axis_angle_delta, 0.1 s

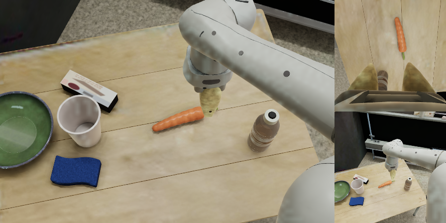R 596 -17 207, -1 0 -100, 98 20 -1, 67. Camera 155 23 1071, 42 4 -91, 9 -100 0

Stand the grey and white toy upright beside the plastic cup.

position: -0.4 -7.2 1.2; rotation: -0.03 -0.38 0.92 1.1; gripper: 6.8
